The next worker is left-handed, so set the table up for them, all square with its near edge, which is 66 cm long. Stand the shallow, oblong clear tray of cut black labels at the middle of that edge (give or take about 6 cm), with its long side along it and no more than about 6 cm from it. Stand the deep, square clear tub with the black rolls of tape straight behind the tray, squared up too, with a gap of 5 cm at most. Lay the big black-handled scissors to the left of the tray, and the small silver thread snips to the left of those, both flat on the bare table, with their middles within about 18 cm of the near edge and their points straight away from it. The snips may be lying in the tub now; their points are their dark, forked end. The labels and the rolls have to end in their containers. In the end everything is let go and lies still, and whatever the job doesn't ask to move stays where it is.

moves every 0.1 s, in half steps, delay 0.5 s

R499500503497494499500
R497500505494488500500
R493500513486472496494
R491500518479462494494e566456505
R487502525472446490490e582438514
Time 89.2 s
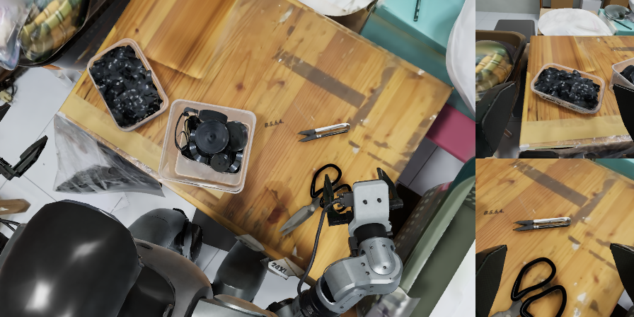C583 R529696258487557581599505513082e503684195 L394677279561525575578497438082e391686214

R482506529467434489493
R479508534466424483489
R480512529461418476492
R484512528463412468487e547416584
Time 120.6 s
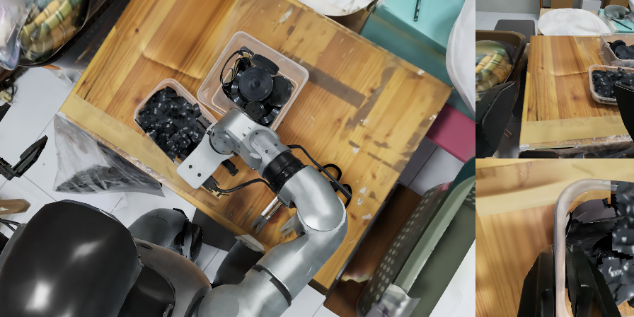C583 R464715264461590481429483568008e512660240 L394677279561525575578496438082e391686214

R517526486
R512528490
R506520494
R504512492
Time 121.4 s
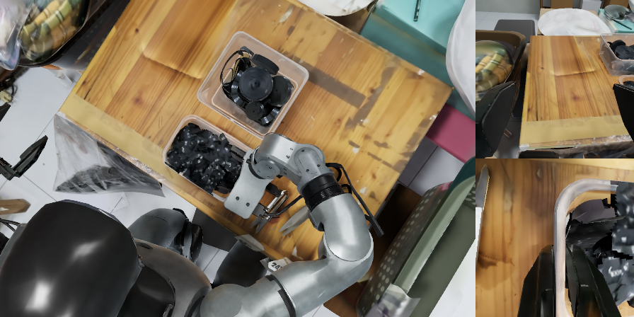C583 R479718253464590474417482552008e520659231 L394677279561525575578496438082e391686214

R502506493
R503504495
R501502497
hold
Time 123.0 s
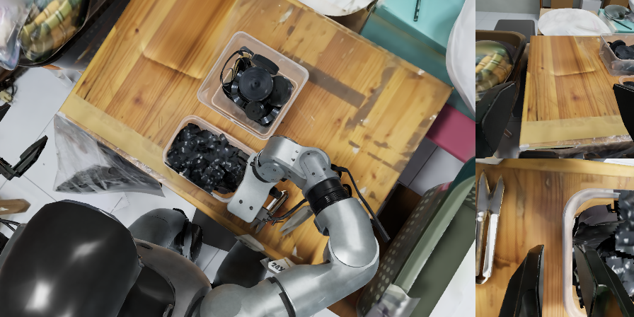C583 R482714251465589472417484554023e522656229 L394677279561525575578496438082e391686214

R608542463472528492506
R585542472479522494505
R566534477486518494500
R538518486492510496500
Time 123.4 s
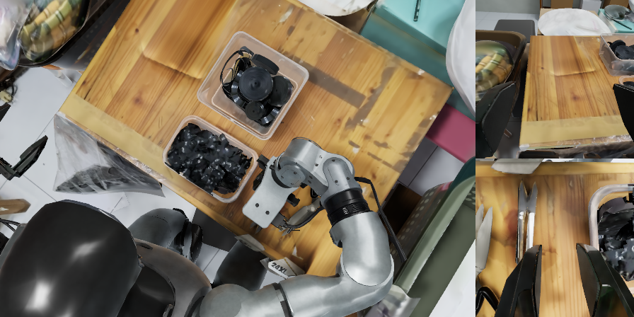C583 R492710247465588468422492562028e525652225 L394677279561525575578496438082e391686214

R521506494
R509500495
R505500496
R504500499
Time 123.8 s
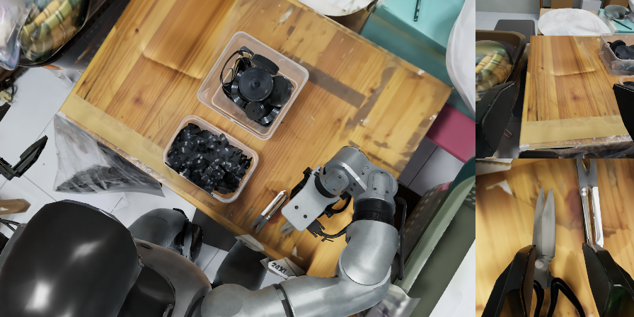C583 R508716241463584460432505574037e525655224 L394677279561525575578496438082e391686214

R504500499
R504500499
hold
hold
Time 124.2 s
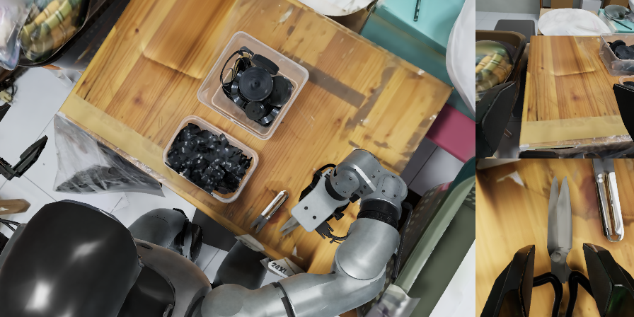C583 R511718240463584459435508575037e524657225 L394677279561525575578496438082e391686214

R502506499
R500510500
R500514500502498499500
R498516501
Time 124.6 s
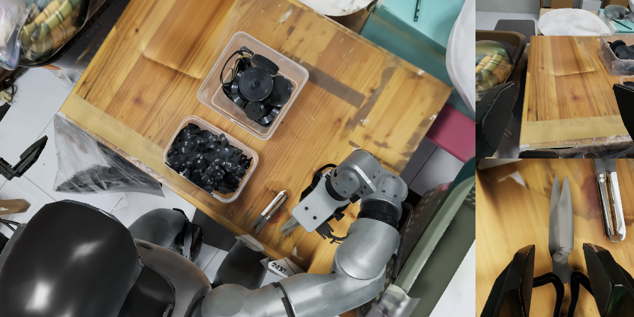C583 R511718240463583459435508575037e524657225 L394677279561525575578496438082e391686214

R498518501
R498516501
R500516500
R500516500
R500516500
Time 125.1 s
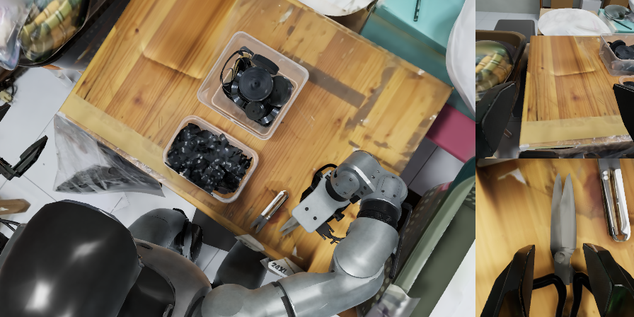C583 R512720239464584459435508575037e523658225 L394677279561525575578496438082e391686214

R500516500e486512517
R500518500
R503518495
R500500500500500500500
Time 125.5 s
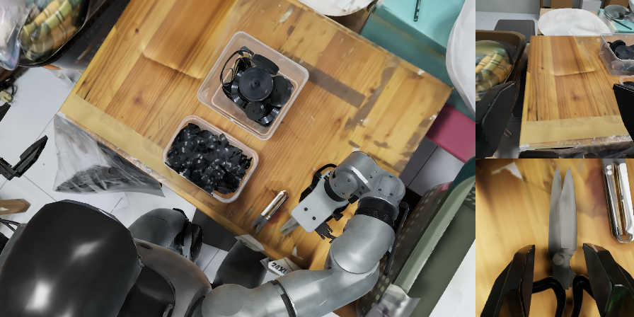C583 R511722239464584459434508575037e522660226 L394677279561525575578496438081e391686214

R500500500500500500500
R497500499
R497500497
R499500496498498501463
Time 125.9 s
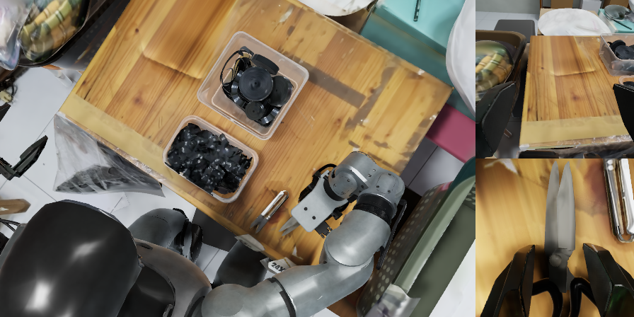C583 R511724240463584460433505574037e521661228 L394677279561525575578496438081e391686214

R499500496498500501463
R499502496500500500476
R499502498500500500477
R501502497499498498478
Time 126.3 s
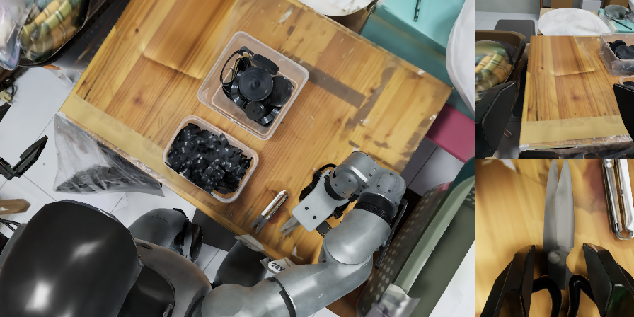C583 R511724240462584461434505575037e520662228 L394677279561525575578496438081e391686214

R502500499499500498478
R500490500
R500478500
R498464501
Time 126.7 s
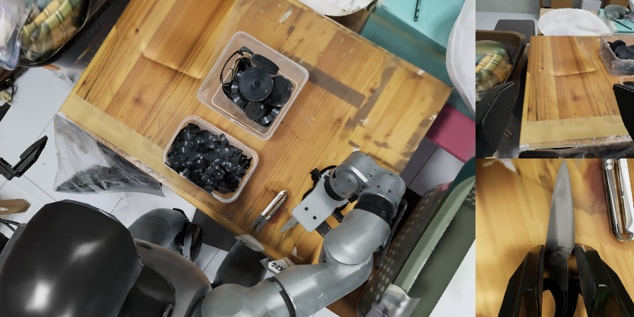C583 R511724240462584461434505575023e520661228 L394677279561525575578496438081e391686214

R497454503
R495466506
R494482506
R494494506
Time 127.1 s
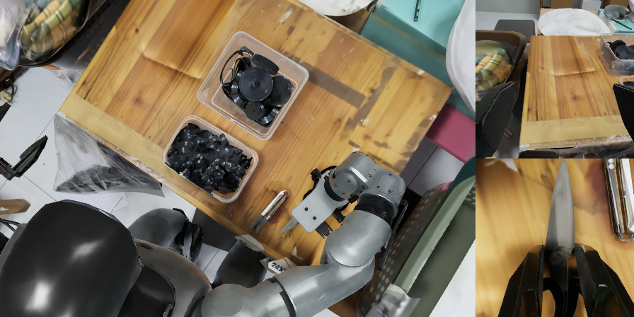C583 R512723240463584461434506575023e522660227 L394677279561525575578496438081e391686214

R499494504
R500494506
R500496506
R499496504
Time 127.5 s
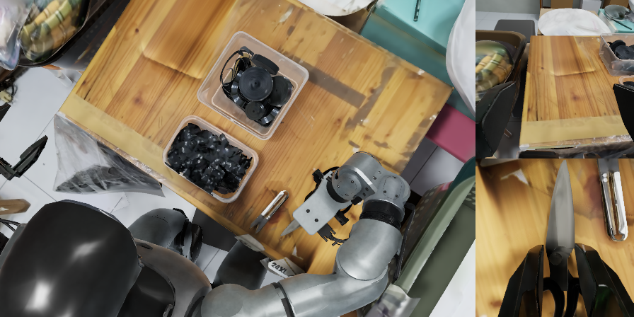C583 R512718239463584460434507575023e524656224 L394677279561525575578496438081e391686214

hold
hold
hold
hold
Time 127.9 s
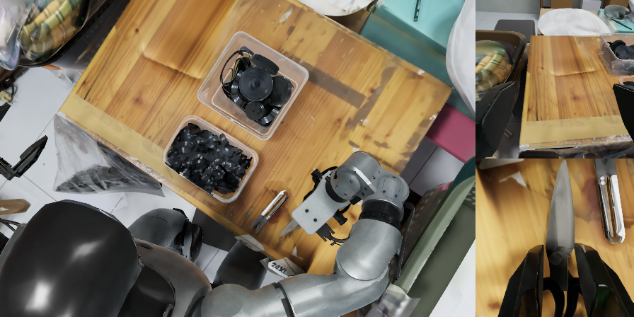C583 R511718239463584460434506575023e524656224 L394677279561525575578496438081e391686214

hold
R501482502
R501466502
R497446499498502501490
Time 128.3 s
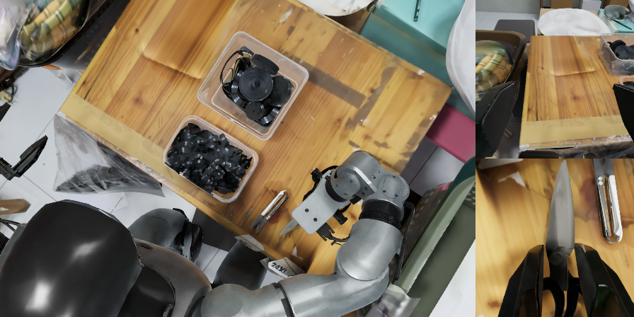C583 R511717240463584461434506575023e524655224 L394677279561525575578496438081e391686214

R491438497499504503490
R479456500497514503490
R465478502496520501490
R450496509496534501490e505472488
R446498515497544499490e504470484
R434504516494556500490
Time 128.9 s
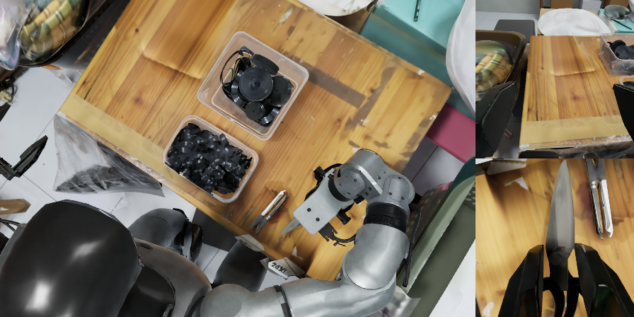C583 R512710240463585462435505576023e526650222 L394677279561525575578496438081e391686214

R424506517492564500490
R415502528494572500490
R413502535494580500490
R408502541492586500490
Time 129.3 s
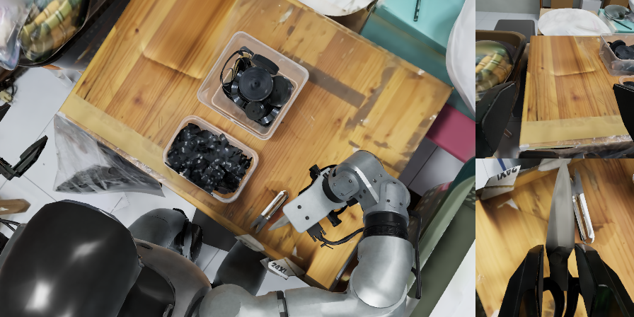C583 R506705242458585467446506584023e528644219 L394677279561525575578496438081e391686214

R409502543492592500490
R410500547492592500490
R412500546490590503490
R422500547490584503490e481560554
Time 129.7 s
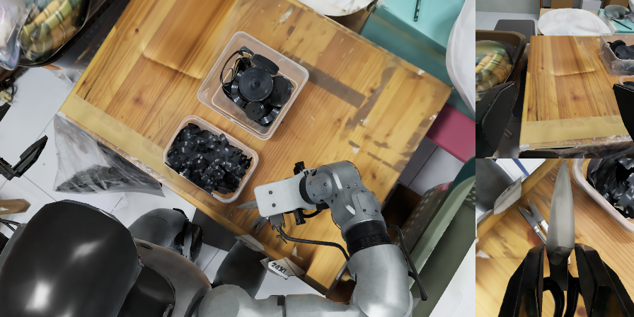C583 R491706247447584487489508599023e528641217 L394677279561525575578496438081e391686214

R431498547492580502490e472568553
R436492556495580504490
R437490568499584503490
R435492573498590507490
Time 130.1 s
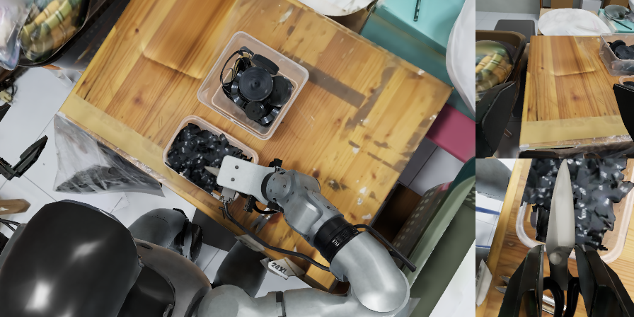C583 R478706256446583512537511592023e527643221 L394677279561525575578496438081e391686214

R436494576498594507490
R445490586500596506490e380618518
R457484597504596505490
R471488595504592501490
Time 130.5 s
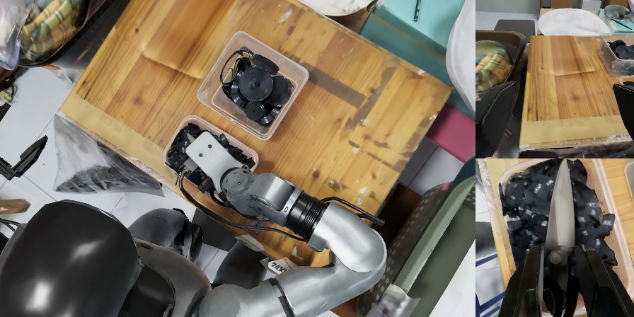C583 R465707264456584533576514563023e521655231 L394677279561525575578496438081e391686214

R470494585503586503490
R474494577505574503490
R478494570505568503490e399494512
R482498558505556503490e413488508
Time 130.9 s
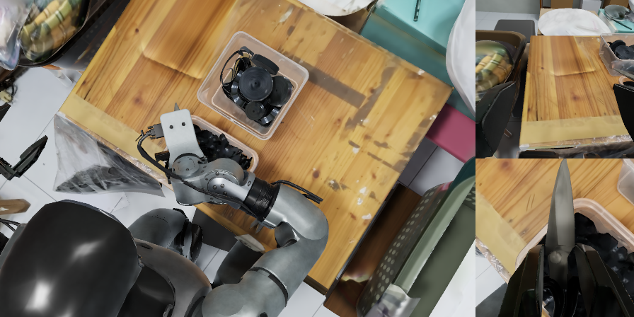C583 R452707276475583549597519516023e504673237 L394677279561525575578496438081e391686214

R482500550505546503490
R493520538506532500490
R485540526505520503490
R490558514504510501490
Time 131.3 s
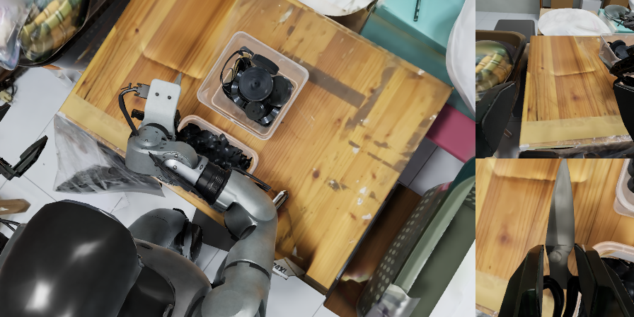C583 R446707291503583556592520465023e484675242 L394677279561525575578496438081e391686214

R486564509506502500490
R487550506508498500490
R485538500506494498490
R484514501506494498490
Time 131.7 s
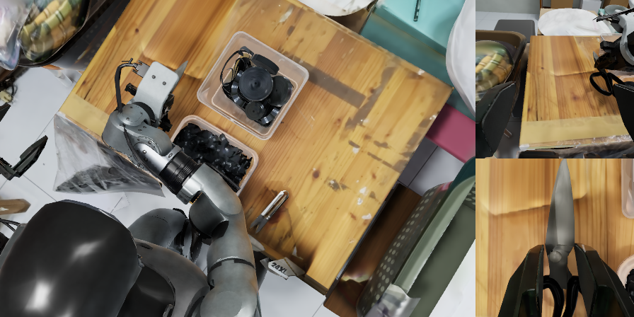C583 R445710298515583554582520446023e473673243 L394677279561525575578496438081e391686214

R481500500506494500490
R480492502506494500517
R480492502506494500517
R482492501504494501514
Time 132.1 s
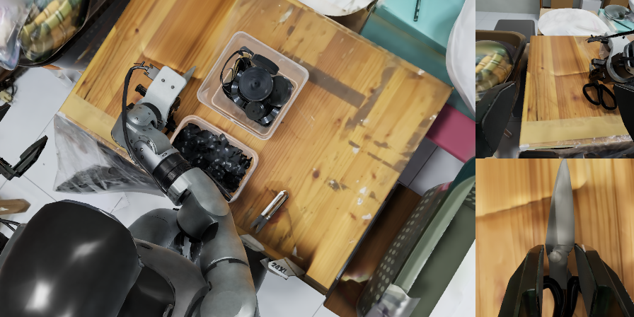C583 R445721299517583553579521442023e469673242 L394677279561525575578496438081e391686214

R479490500504492501500
R484492501504494501500
R489496499
R496498499
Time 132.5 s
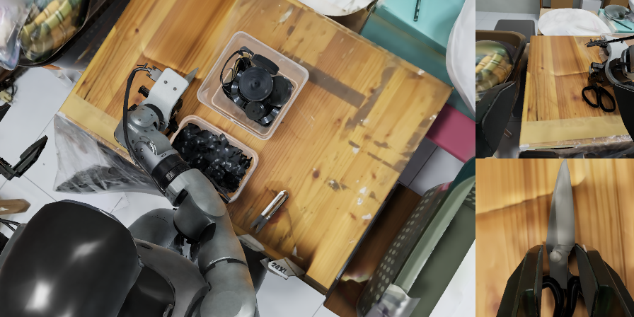C583 R446723299518583553578521441030e468672242 L394677279561525575578496438081e391686214

hold
hold
hold
hold
